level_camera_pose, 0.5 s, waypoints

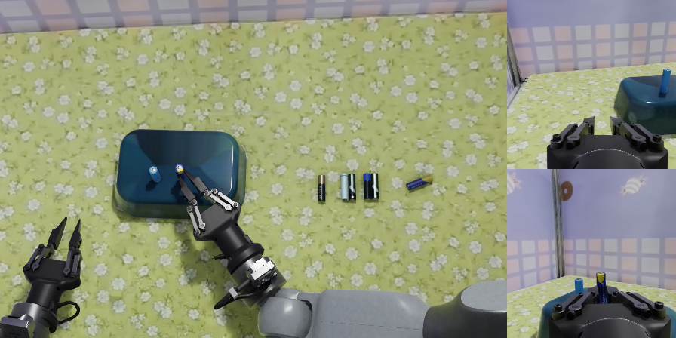R -122 1119 358, -59 3 80, 80 0 60, 13. L -313 1152 280, 14 34 93, 99 0 -15, 25. Camera 1223, 0 95 31, 100 0 0
R470780340441503580580500560013 L422788320514534593599500485025

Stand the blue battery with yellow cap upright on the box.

R470781340441503581581500559000
